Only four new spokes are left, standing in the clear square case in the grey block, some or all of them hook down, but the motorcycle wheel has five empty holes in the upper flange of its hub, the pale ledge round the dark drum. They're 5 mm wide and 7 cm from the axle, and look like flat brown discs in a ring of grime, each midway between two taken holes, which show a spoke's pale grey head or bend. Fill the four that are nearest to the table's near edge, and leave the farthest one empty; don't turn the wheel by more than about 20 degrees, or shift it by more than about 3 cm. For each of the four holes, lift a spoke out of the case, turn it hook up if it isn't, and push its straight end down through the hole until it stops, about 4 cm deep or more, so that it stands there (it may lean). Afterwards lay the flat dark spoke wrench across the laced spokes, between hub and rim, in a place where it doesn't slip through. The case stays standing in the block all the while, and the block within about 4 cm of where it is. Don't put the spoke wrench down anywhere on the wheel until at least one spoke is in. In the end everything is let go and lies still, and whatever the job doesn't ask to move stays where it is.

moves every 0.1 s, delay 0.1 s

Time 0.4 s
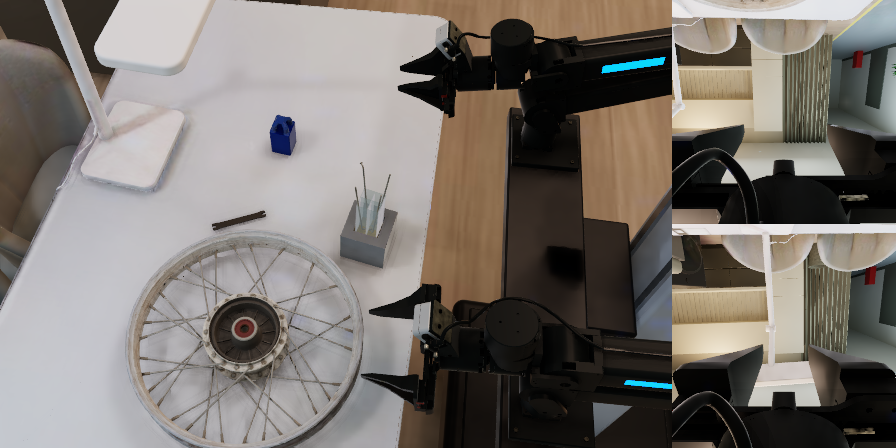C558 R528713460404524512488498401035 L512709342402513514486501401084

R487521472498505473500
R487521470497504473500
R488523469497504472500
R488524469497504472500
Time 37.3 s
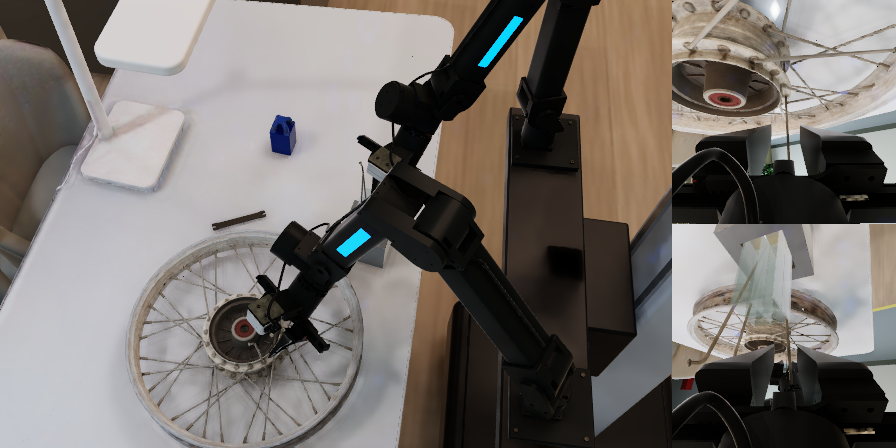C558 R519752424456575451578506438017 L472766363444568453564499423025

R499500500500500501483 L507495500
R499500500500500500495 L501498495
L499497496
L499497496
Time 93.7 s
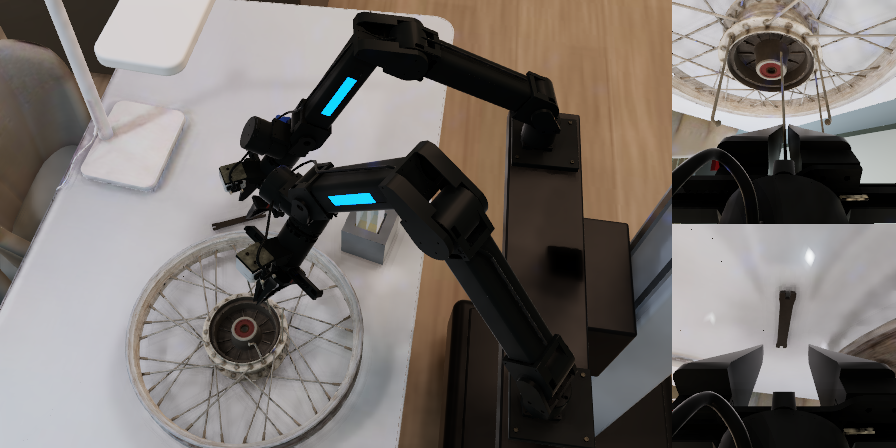C558 R455790447446582480537502407040 L468751376447570451567499426001

R505510501 L500497496497499502499
R507509501 L500497496497499502499
R507509501499500497500 L500497495497499502499
R508510500499500497500 L500498497
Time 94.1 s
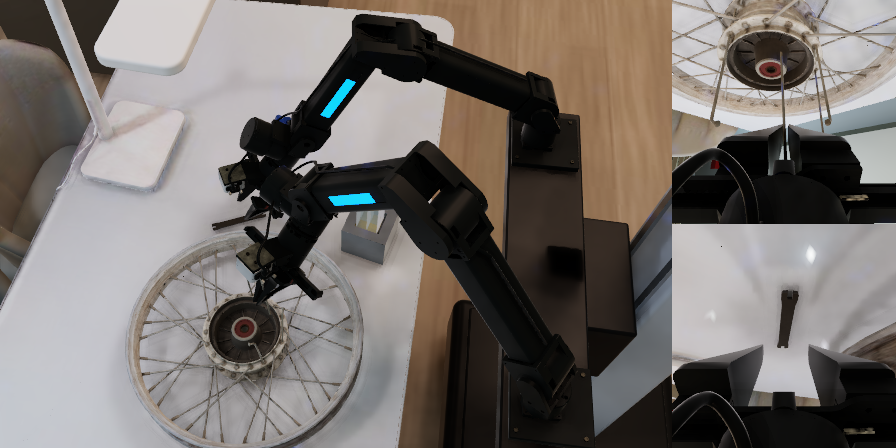C558 R454791447445582480537502407040 L468751376447568450568499426001

R508509500499499497500 L501499498
R506507499 L501500498
R504504499
R502502499
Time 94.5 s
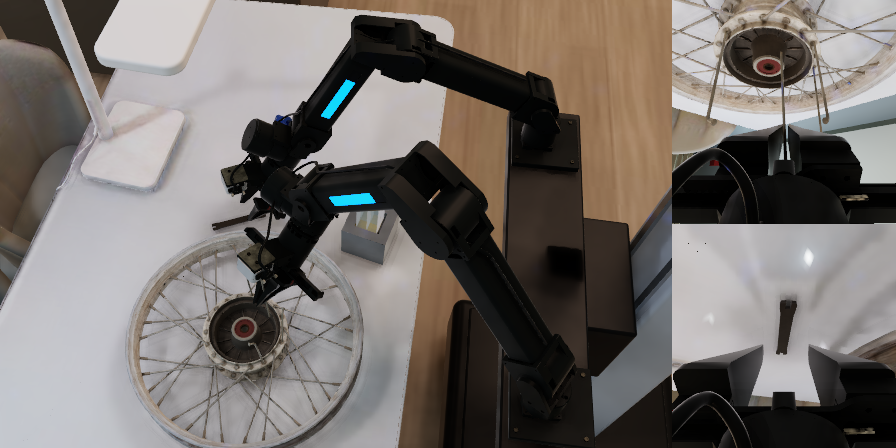C558 R455793447447582480537501407040 L468751375447567449568498427001

R501502500
hold
hold
hold
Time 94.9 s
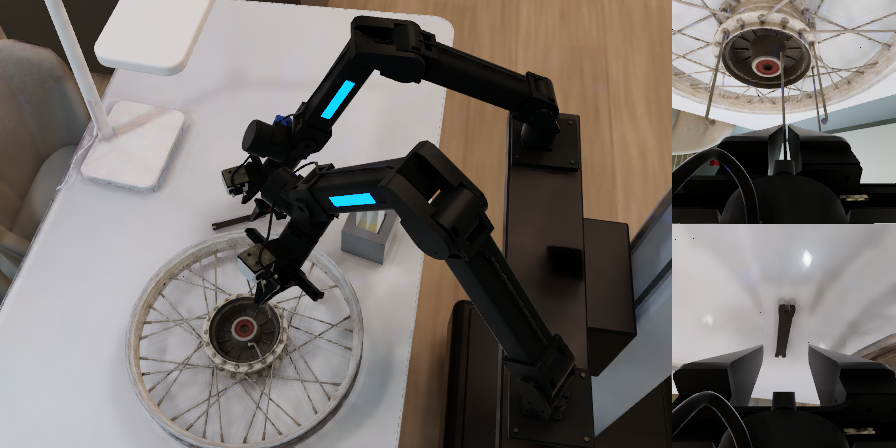C558 R456793447448583479538501407040 L468751375447567449568498427001

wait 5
L503502503
L506504505
L508505505
L506505503
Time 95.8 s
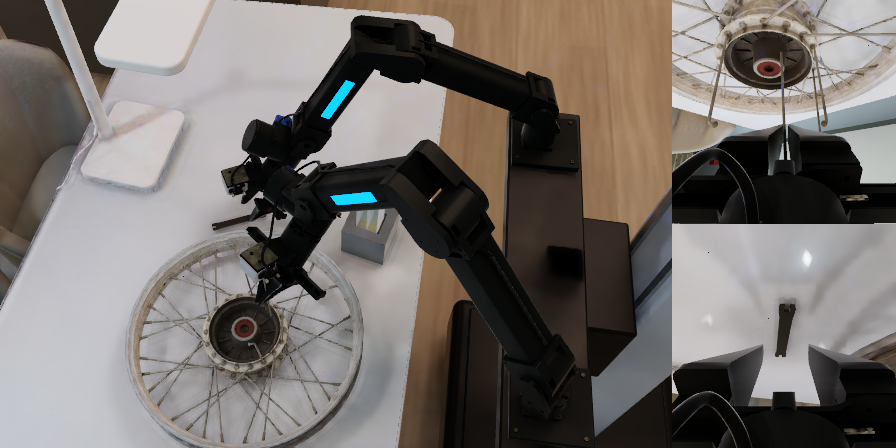C558 R456793447448583479538501407040 L470751376446567449568499427001

L505505502
L506505502
L508506504
L508507504
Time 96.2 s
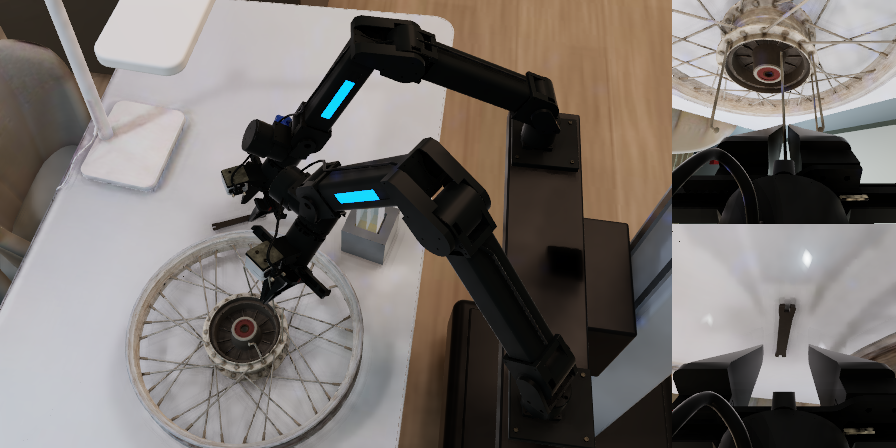C558 R456793447448583479538501407040 L471752377446567449568500427001

L506506502
L504506500
L502504499
L502504499
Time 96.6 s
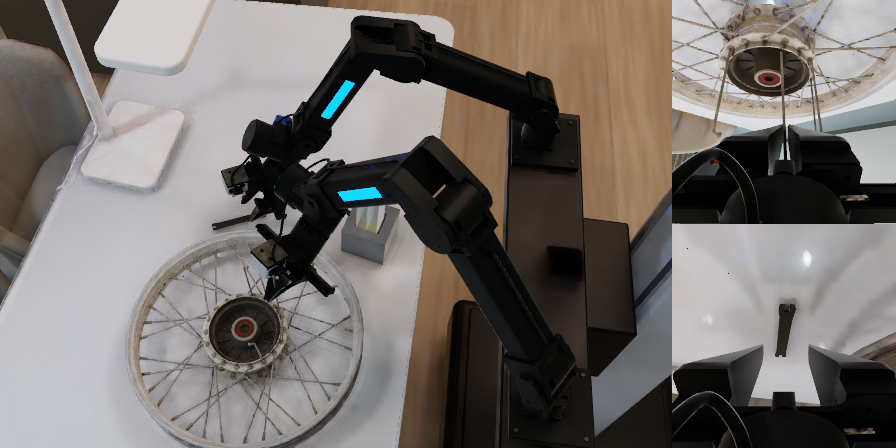C558 R456793447448583479538501407040 L472753378446567449568500427001

L502504499
L502504499
L501503499
L501501500
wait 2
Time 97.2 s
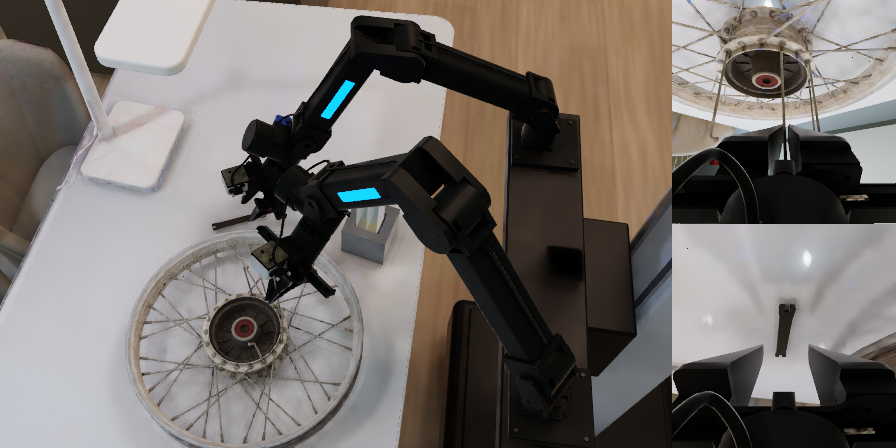C558 R456793447448583479538501407040 L473754378446567449568499427001

L500503500
L500505500
L500506502
L501506504
L501504503
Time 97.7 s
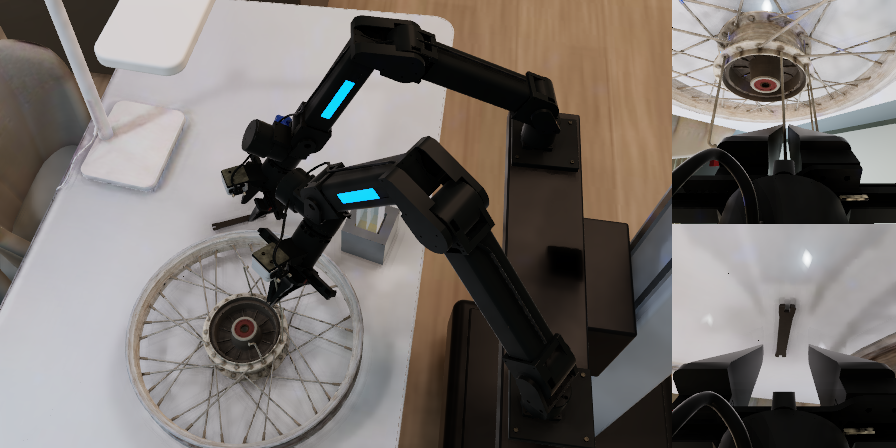C558 R456793447448583479538501407040 L473756378447567448568498427001

L498501500
L495501496
L495501495
L498500499
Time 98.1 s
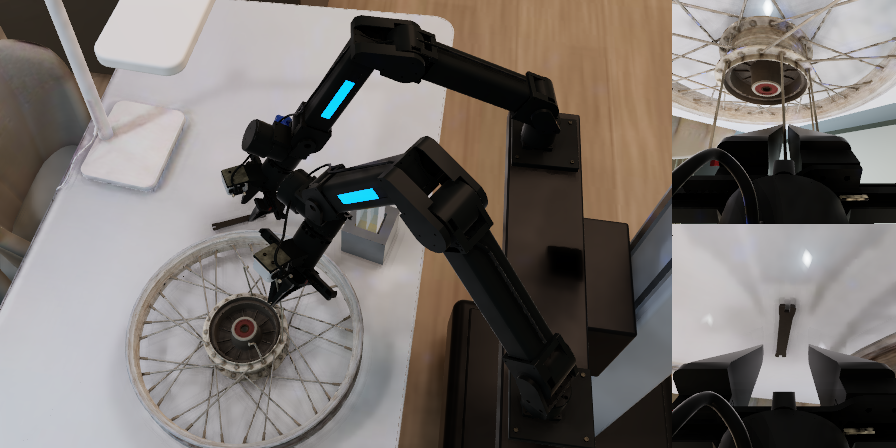C558 R456793447448583479538501407040 L473757378446567449568499427001

L501500504
L502500505
L499500501
L497501498
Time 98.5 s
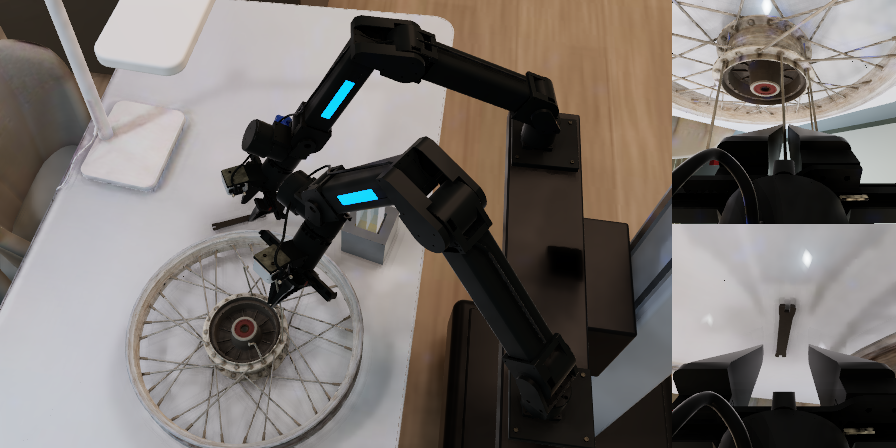C558 R456793447448583479538501407040 L473757378446566448568498427001

L497501497
L499501501
L502501504
L502501505
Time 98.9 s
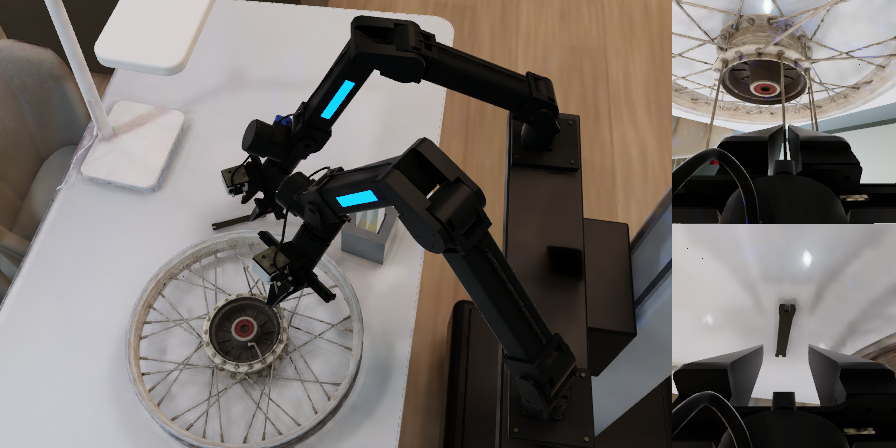C558 R456793447448583479538501407040 L473757377446567448568498427001

L500501502
L497501498
L497501497
L499502501
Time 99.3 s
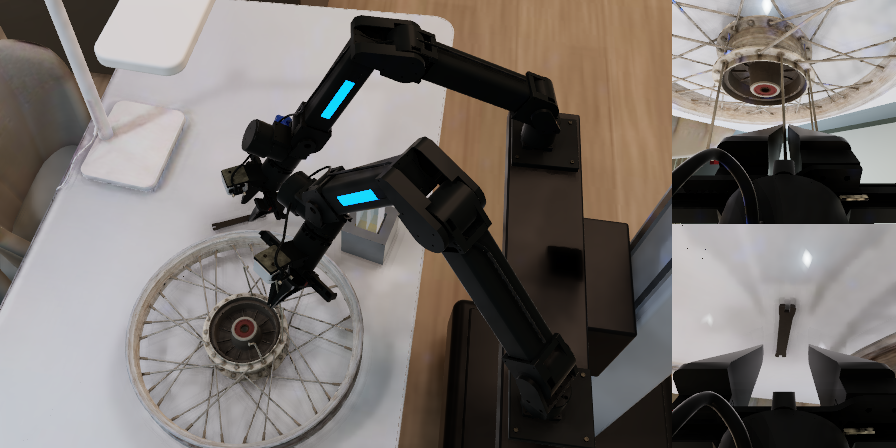C558 R456793447448583479538501407040 L473758378446566448568498427001

L501501505
L502501505
L500501502
L497501498
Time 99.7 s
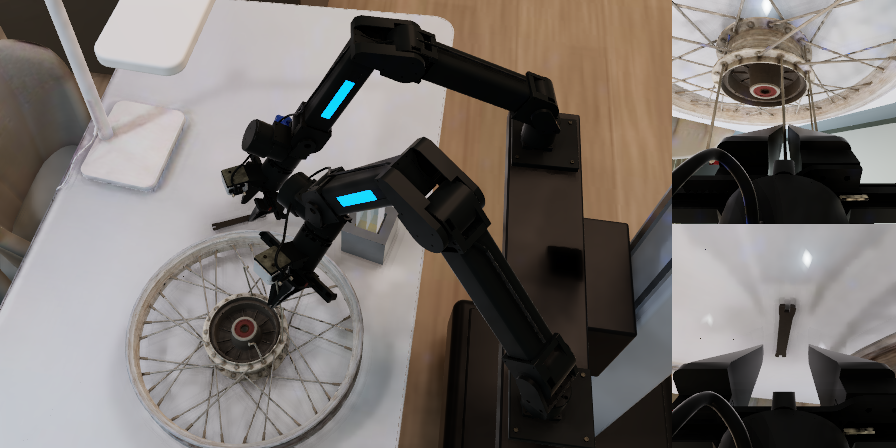C558 R456793447448583479538501407040 L473758378446566448568498427001

L497501497
L499503500
L501503503
L500505502
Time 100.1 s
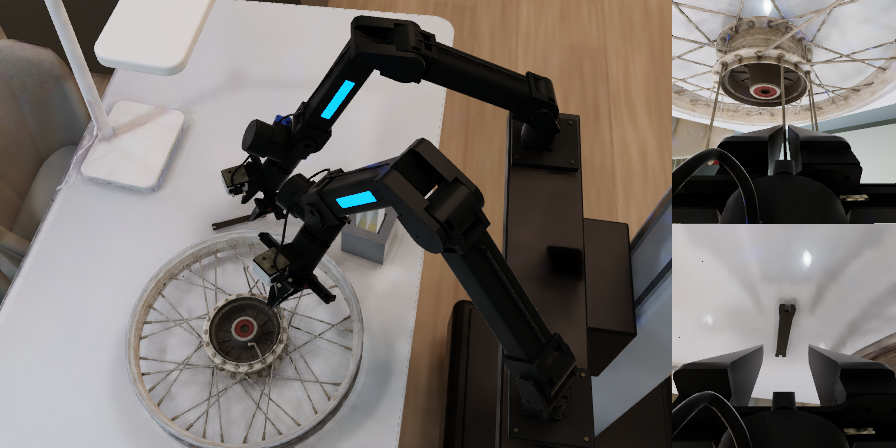C558 R456793447448583479538501407040 L473759377446566448568498427001

L500508502
L500508502
L500507502
L499507502
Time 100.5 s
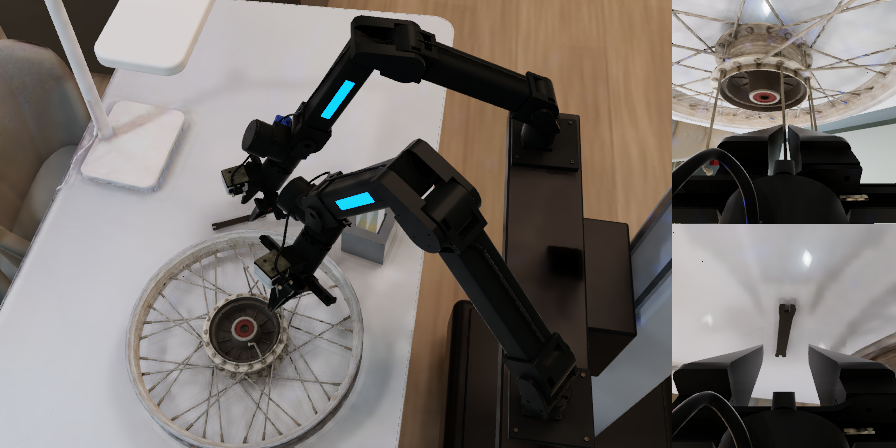C558 R456793447448583479538501407040 L473761378446566448568498427001

L499507502
L499507502
L499507502
L499507502
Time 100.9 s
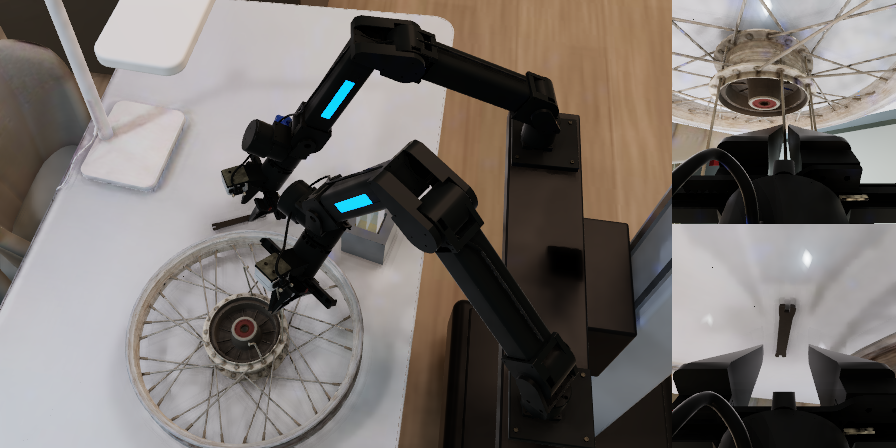C558 R456793447448583479538501407040 L473764378446567448568498427001

L499507502
L499507502
L499506502
L499506502
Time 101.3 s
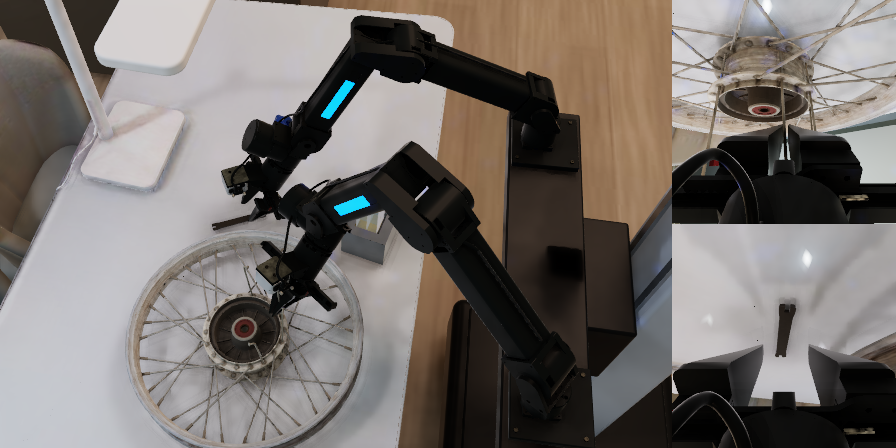C558 R456793447448583479538501407040 L473766378446567448568498427001

L499507502
L499506502
L499505502
L499504502
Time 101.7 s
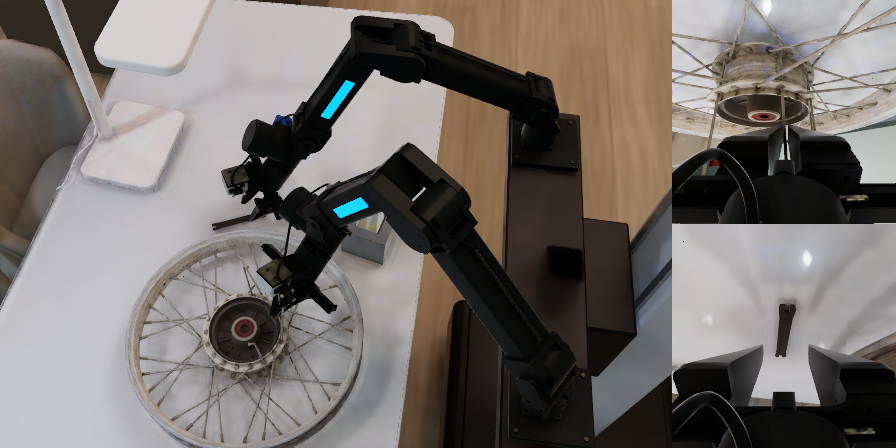C558 R456793447448583479538501407040 L473768378446567448568498427001

L499504502
L499506502
L500500500500500500499
hold
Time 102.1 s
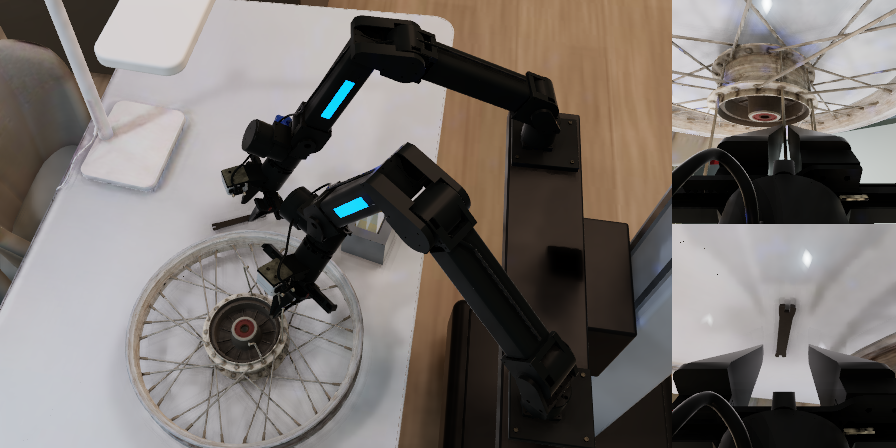C558 R456793447448583479538501407040 L473768378446566448568498427001

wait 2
R500502500
R499505500
R499508501
R499508501501501500500
R498506501
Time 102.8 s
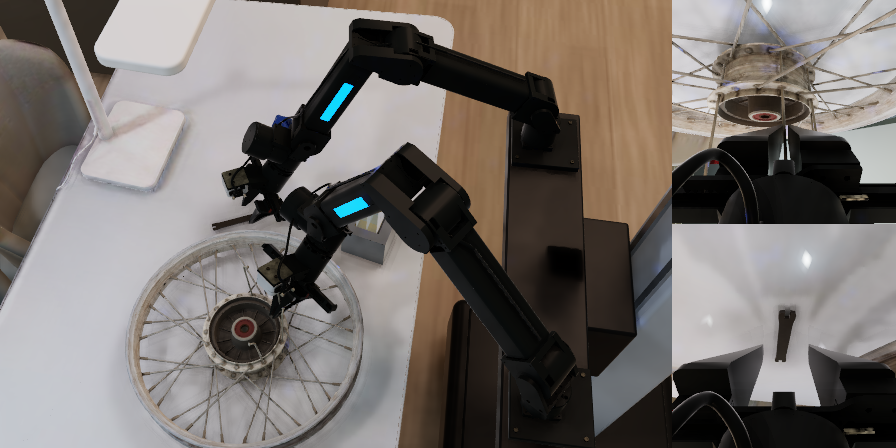C558 R456795447448583479538500407040 L473768378445565448568498427001

R497506502
R497506501
R499505501
R499504501
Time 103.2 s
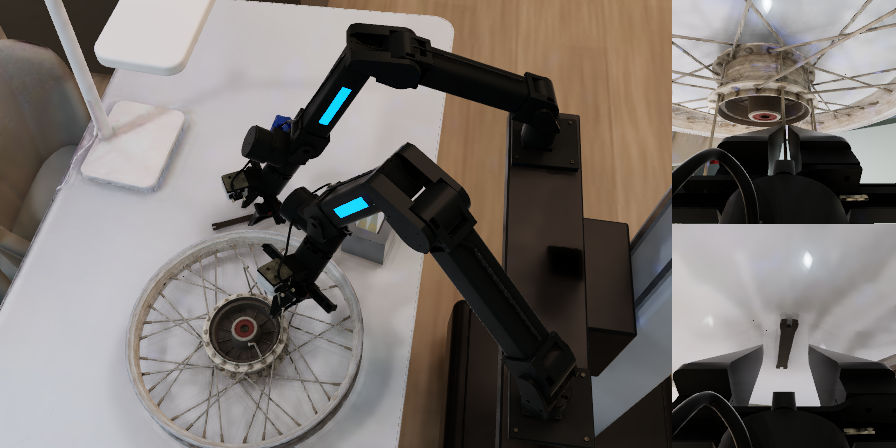C558 R456798447448583480537501407040 L473768378445566448568498427001

R498504501
R499505501
R500505501
R501507501
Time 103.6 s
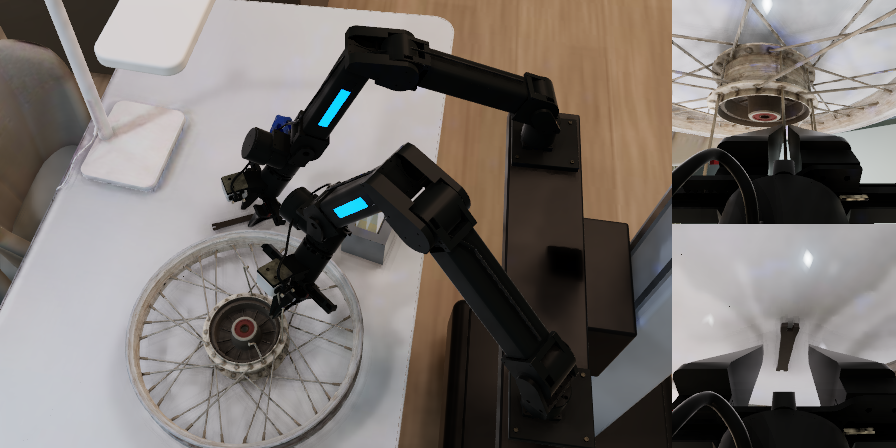C558 R455799447447583480537501407040 L473768378446566448568498427001

R502509501
R500500500500500500500
R500500500
hold
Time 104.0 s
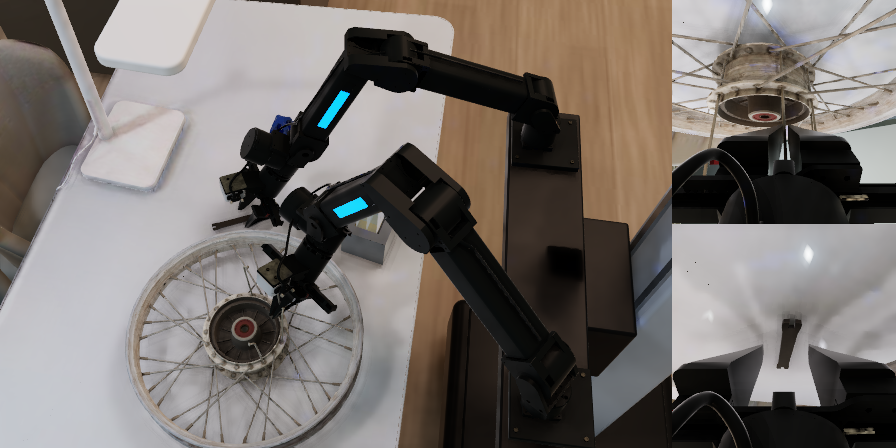C558 R454799447446582479538501407040 L473768378446566448568498427001

hold
R501501501500500500460
R501501501500500500460
R501501501500500500474
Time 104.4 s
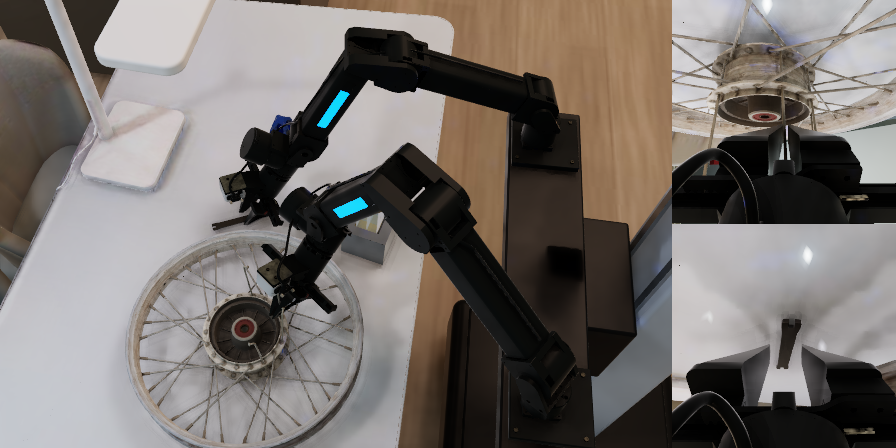C558 R454799447446582479538501407020 L473768378446566448568498427001

R501501501501500500488
R501501501501500500488
R501501501500500500488
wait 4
L500500500499500500525
L500500500499500500525
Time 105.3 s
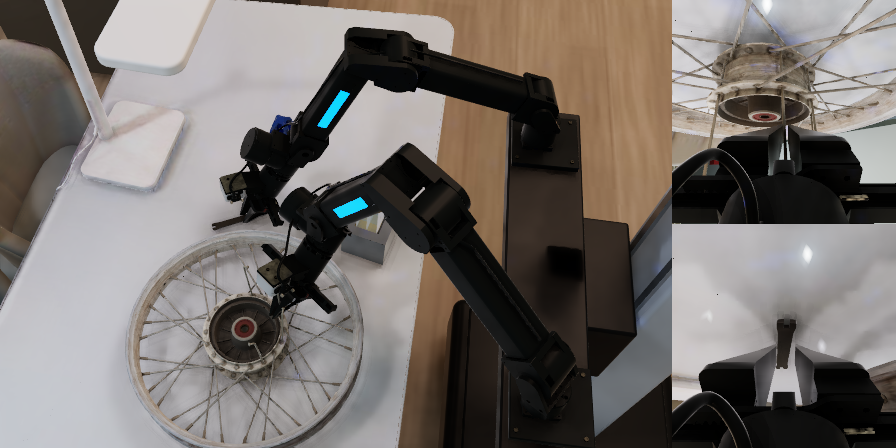C558 R454799447446581479538501407013 L473769378446566448568498427004

L498498499499500501518
L497498499
L497498500
L498498499
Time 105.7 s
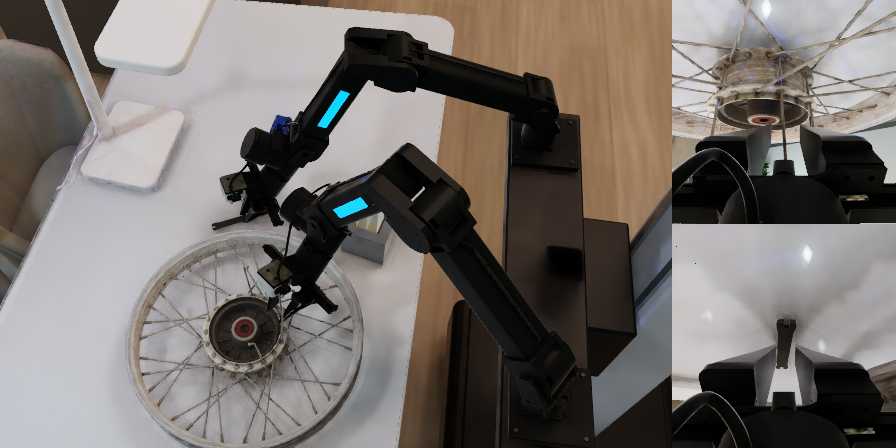C558 R454799447446581479538501407013 L474769378447567449568498427025

L498498499
R501498501 L499498500
R501494501
R501481502 L503496504
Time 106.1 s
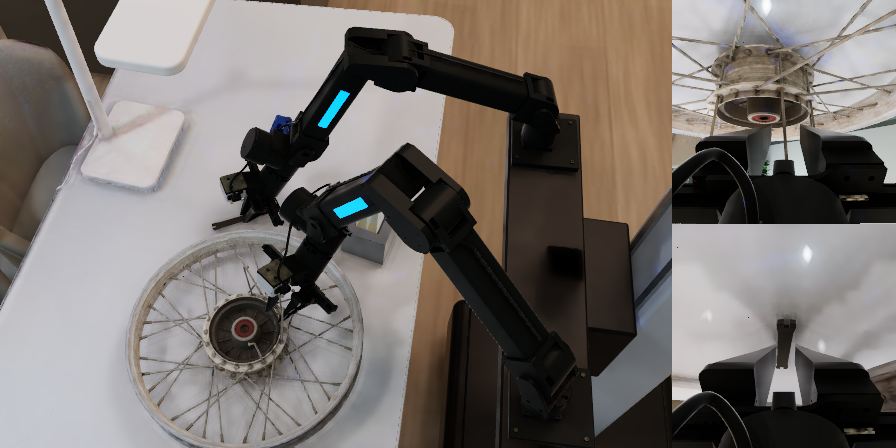C558 R454799447446582479538501407013 L473769378446566448568498427025

R499467502 L507492508
R494451493499498502490 L517483517
R490441485498496504490 L524473523
R492445468496491504490 L527468513501502501500
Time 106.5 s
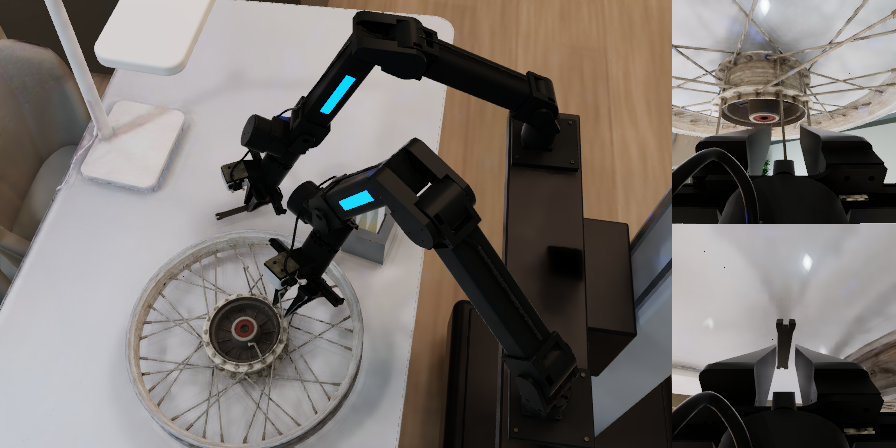C558 R456789449449584480537501407013 L477766381446566448568497426025

R495452453495486503490 L528469498501504501500
R498461441494483502490 L523475471501507500500
R497464438493482503490 L518480454501510499500
R497475437492481503490 L513482446502513498500
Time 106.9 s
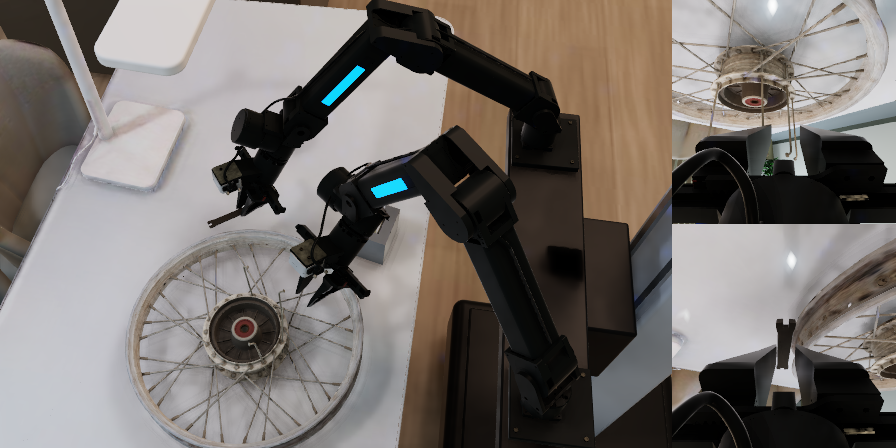C558 R455775433452582469551497414013 L488755377442566452562497422025

R498484435492480503490 L512483447503514498500
R499498443493483503490 L512483450503515498500
R501508451494486502490 L512483451503516499500
R499513469496491501490 L512483451503516499500
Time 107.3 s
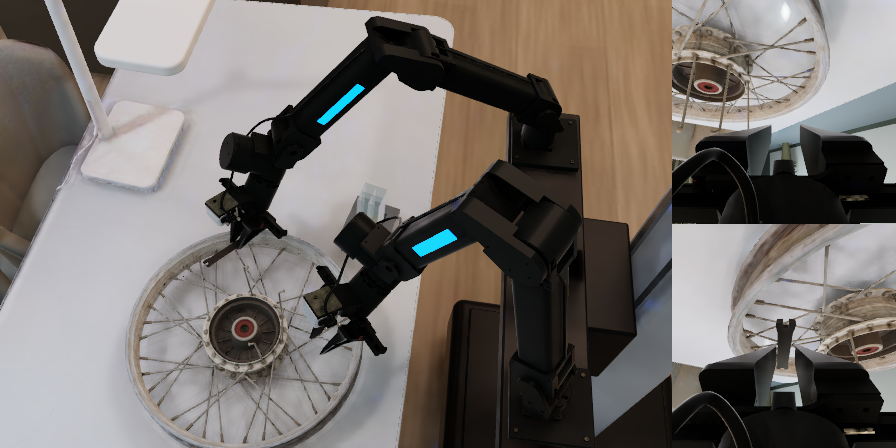C558 R456775410461579453570492429013 L495748352438569463549497413025

R497514483496495502490 L511483451503517499500
R495510493497498503490 L511483453503517499500
R495505493497498503490 L511484456502516499500
R494496492497498503490 L509487466501513499500
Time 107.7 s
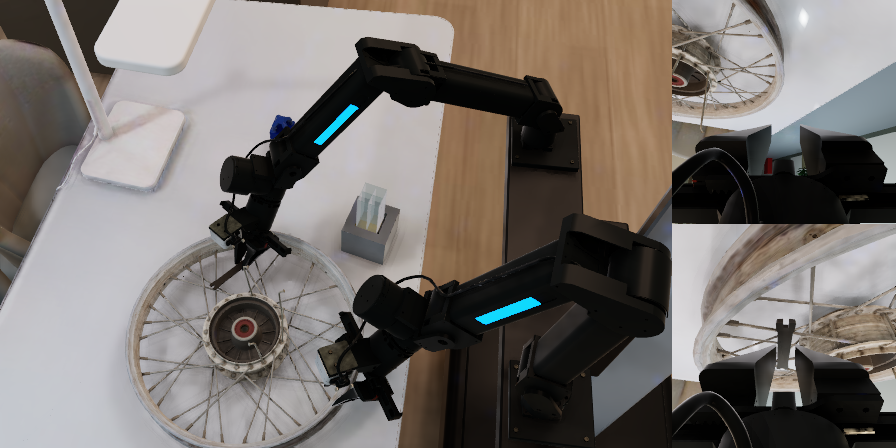C558 R456781408463579451572491431013 L499743333435572473537499407025

R494492492497498503490 L508490474501510500500
R495491492497498503490 L506493485501507500500
R496491492497499503490 L503495493501505501500
R496491493497499503490 L500497500501504501500
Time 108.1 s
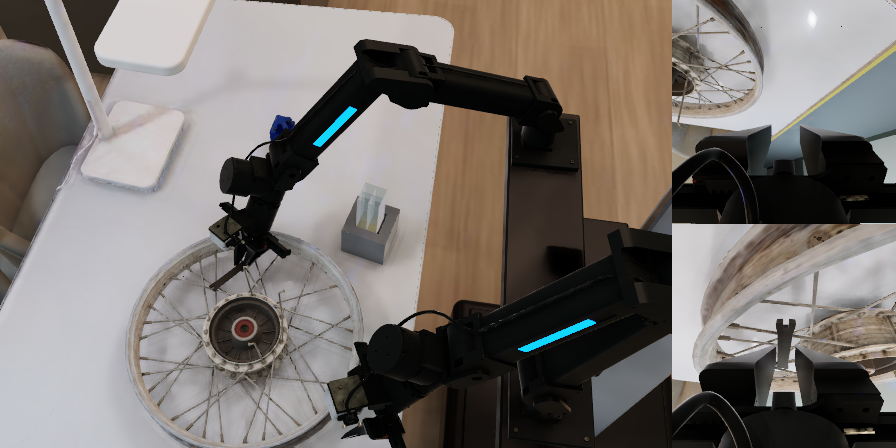C558 R456782408463579451572491431013 L502740322435573478531499405025

R495491492497498503490 L499497503502503501500
R495491494497499502490 L498497504502503502500
R497494496 L498497504502502502500
R499497498 L497496504502502503500
